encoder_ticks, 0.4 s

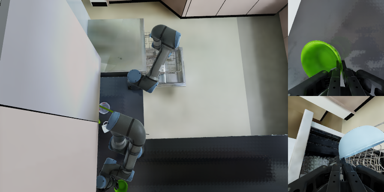R joints -210 -151 -107 -2 156 -13, -186 -851 737, 76 -51 -41, -53 -10 -84, 5. L joints -21 -67 -151 -42 107 30, 153 552 929, -21 26 -94, 59 -73 -34, 6. Camera -76 141 2418, 0 -20 -98, -100 2 0
-341,327,829,2022,3818,1899,5,1804,1284,333,1573,3269,2395,6

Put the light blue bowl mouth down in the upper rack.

-299,142,865,2233,3853,1712,0,1804,1284,333,1573,3269,2395,0
